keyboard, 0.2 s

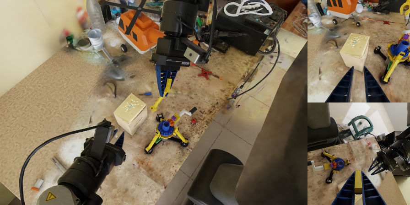R 28 453 283, -15 72 -68, -75 -53 -39, 10. L -114 588 206, 29 50 81, 94 0 -34, 20. Camera 733, 0 88 48, 100 0 0

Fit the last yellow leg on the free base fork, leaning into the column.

R> a1 f27 w17 i5 e6 l11 x10
